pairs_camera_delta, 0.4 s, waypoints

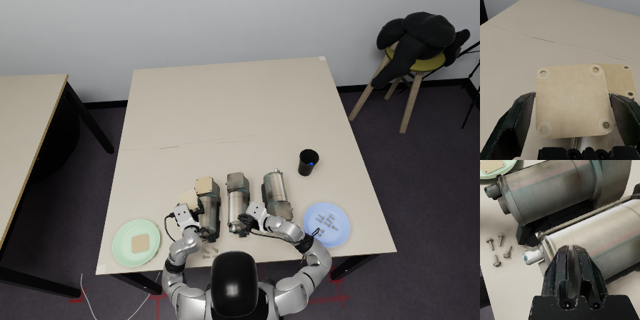R 1 213 1078, -76 -5 64, 44 -77 46, 4. L -189 156 1071, -20 -64 74, 95 -32 -2, 71. Camera 1174, -2 -52 -85

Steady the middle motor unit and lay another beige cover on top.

R: position x=+0 y=+6 z=+3 rotation rx=-1.3 ry=+0.5 rz=-0.6 grip=+1 | L: position x=+158 y=-47 z=+18 rotation rx=-15.4 ry=+17.3 rz=+14.8 grip=-41
